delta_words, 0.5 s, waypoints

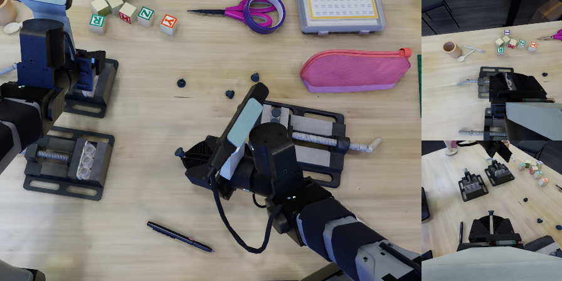R 9 773 244, -77 51 38, 48 7 88, 10. L -195 760 447, 9 67 74, 99 1 -13, 31. Camera 859, 7 94 34, 100 -7 0

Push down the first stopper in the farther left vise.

R left 43 up 23 away 13 tipaway 2 ccw 1 tipleft 7 close 10 L right 36 up 37 near 52 tipnear 4 cw 5 tipright 14 open 1
